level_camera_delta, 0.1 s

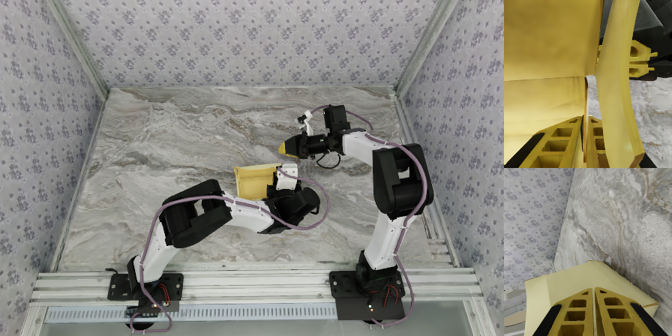R 94 822 561, -91 40 9, 41 85 32, 0. L 91 859 501, -3 26 96, 100 2 3, 1. Camera 942, 0 86 52, 100 0 0

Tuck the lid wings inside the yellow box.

R500500500500500500500 L499500501501494501499
